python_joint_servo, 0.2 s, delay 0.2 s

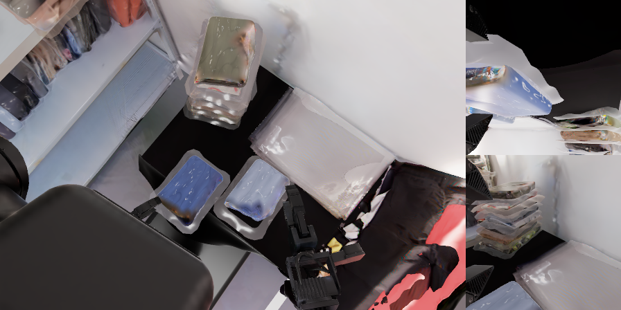R joints 13 -75 46 -126 -128 -13 8, 309 -151 278, 61 63 -48, -34 -34 -88, 81. L joints 39 12 -21 -56 93 -8 -53, 41 166 37, 85 -30 -44, 41 -15 90, 88. Camera 194 -49 1044, 14 11 -98, 60 -80 0
right.servo_j([0.231, -1.301, 0.796, -2.200, -2.229, -0.221, 0.135])
right.gripper.move(0.081)
left.servo_j([0.676, 0.213, -0.371, -0.984, 1.625, -0.139, -0.931])
left.gripper.move(0.088)

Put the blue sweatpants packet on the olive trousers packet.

right.servo_j([0.235, -1.306, 0.795, -2.202, -2.232, -0.224, 0.136])
right.gripper.move(0.082)
left.servo_j([0.653, 0.206, -0.372, -0.968, 1.623, -0.136, -0.923])
